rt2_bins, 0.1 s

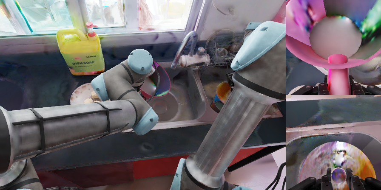R 520 -505 182, -43 0 -91, 0 100 0, 32. L 469 31 245, 28 15 -95, -76 -57 -31, 37. Camera -7 0 954, 54 -4 -84, -2 -100 3

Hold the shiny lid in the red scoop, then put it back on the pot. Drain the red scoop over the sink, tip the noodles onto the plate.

0 128 128 128 128 128 128 255 129 119 119 118 129 127 255
